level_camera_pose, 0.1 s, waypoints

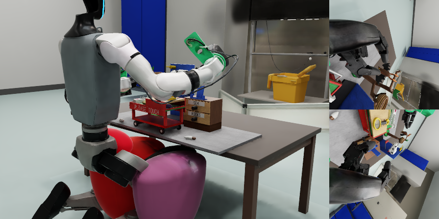R 115 62 1127, -52 41 75, 35 -70 62, 60, tips -1 50 135, -3 119 128, -42 41 60. L -138 160 1440, 72 -2 69, 69 1 -72, 27, tips 4 -68 129, 1 -103 125, -42 -40 59. Camera 352, 0 20 98, 100 0 0
R529516532448541575535430562060t500500500i500500500m500500500 L465540610572498569569501428027t500500500i500500500m500500500

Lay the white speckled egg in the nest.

R529516532449542575535431563065t500501500 L465541609575501566566504425033t500499500i500501500
